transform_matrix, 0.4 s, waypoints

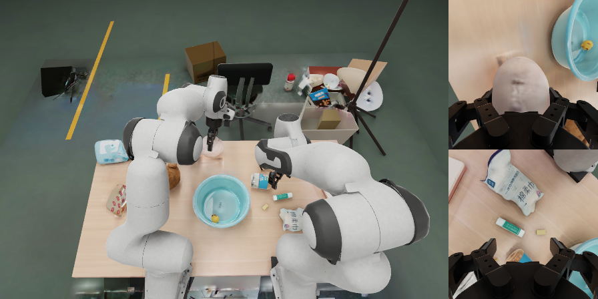R 330 -198 163, -26 -10 -96, -68 73 11, 85. L 529 112 119, -44 7 -89, -88 14 45, 76. Camera -163 33 1147, 55 2 -84, 5 -100 1
right matrix: -0.688 -0.678 -0.258 0.330 -0.679 0.728 -0.099 -0.198 0.255 0.107 -0.961 0.163; gripper: 0.085
left matrix: -0.159 -0.882 -0.445 0.529 -0.987 0.141 0.073 0.112 -0.002 0.450 -0.893 0.119; gripper: 0.076

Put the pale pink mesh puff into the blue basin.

right matrix: -0.690 -0.677 -0.257 0.330 -0.678 0.729 -0.099 -0.198 0.254 0.107 -0.961 0.163
left matrix: -0.157 -0.879 -0.450 0.478 -0.988 0.141 0.069 0.096 0.002 0.455 -0.890 0.160; gripper: 0.036
